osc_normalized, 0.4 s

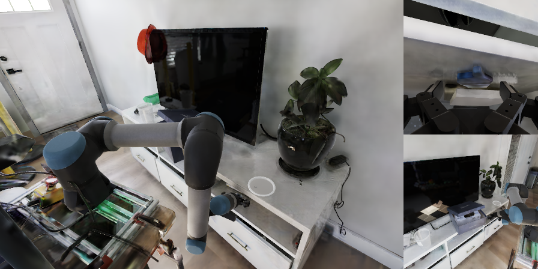R 473 -403 -177, 76 -3 -64, 4 100 0, 84. Camera -222 -631 678, 73 44 -52, 47 -88 -8

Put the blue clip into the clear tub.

[0.012, 0.000, -0.007, 0.007, 0.006, 0.008, -0.02]
